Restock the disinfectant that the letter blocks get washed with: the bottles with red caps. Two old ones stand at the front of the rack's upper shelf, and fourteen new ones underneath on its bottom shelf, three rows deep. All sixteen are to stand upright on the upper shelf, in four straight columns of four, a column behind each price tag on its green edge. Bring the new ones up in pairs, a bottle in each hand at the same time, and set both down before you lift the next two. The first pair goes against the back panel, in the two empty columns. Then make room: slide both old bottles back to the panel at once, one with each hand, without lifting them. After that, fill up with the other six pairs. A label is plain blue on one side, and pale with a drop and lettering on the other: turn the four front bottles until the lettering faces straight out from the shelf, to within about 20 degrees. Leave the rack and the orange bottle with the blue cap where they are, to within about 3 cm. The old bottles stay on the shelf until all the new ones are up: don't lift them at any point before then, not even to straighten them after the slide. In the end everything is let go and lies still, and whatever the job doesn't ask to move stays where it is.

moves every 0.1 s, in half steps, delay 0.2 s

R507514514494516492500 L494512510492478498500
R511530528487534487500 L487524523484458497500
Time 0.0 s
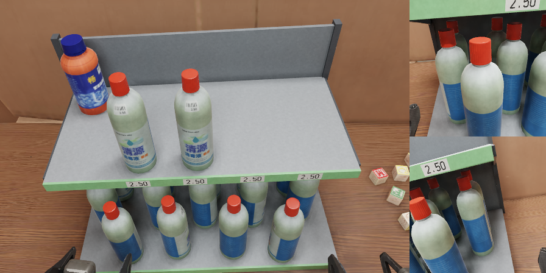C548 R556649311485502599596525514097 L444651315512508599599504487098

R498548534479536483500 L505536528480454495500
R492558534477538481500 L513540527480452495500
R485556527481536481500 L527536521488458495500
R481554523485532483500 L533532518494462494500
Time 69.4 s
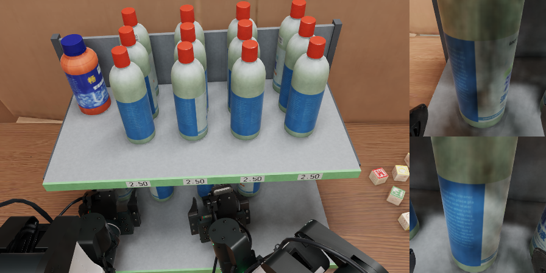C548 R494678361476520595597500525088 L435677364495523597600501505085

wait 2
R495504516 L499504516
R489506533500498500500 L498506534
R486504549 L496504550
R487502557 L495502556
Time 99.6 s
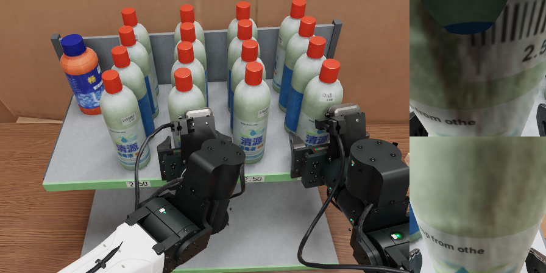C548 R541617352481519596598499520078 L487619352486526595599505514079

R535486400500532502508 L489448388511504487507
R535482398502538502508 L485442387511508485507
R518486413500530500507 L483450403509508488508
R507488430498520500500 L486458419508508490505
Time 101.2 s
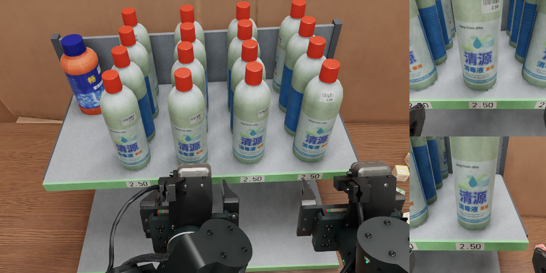C548 R542614325496521598600499505089 L487612325497523597600502503090

R500490500
R500490500
R500490500
R500494500
hold
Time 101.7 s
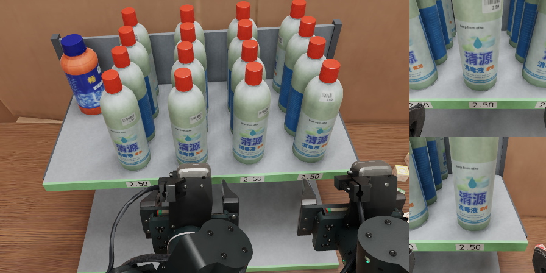C548 R542613325496520598600499504089 L487613325497523597600502503090

hold
hold
hold
hold
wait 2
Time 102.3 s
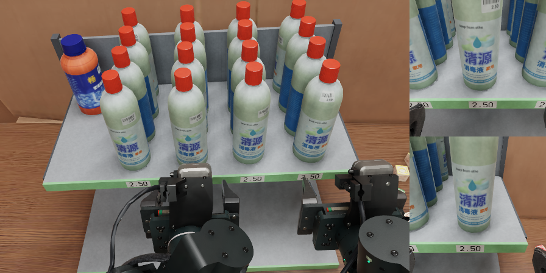C548 R542613325496520598600500504089 L487613325497524597600502503090

hold
hold
hold
hold
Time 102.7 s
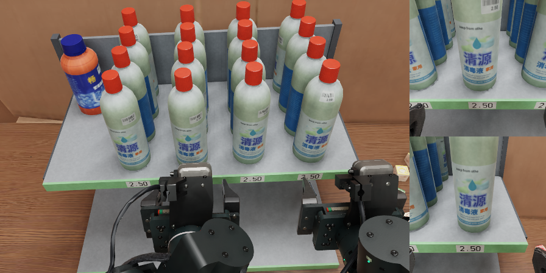C548 R542613325495520598600500505089 L487612325497523597600502503090

hold
hold
hold
hold
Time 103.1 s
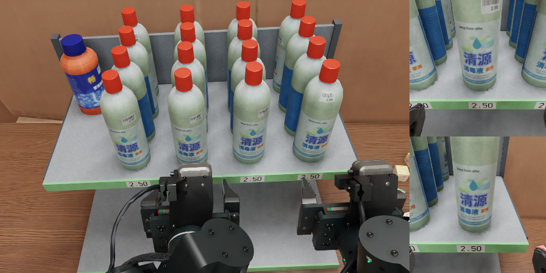C548 R542613325495520598600500505089 L487612325497523597600502503090

hold
hold
hold
hold
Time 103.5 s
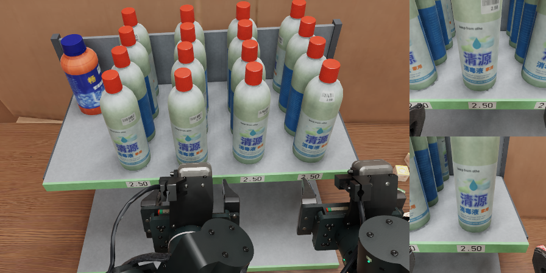C548 R542613325495520598600500505089 L487612325497523597600502503090

done
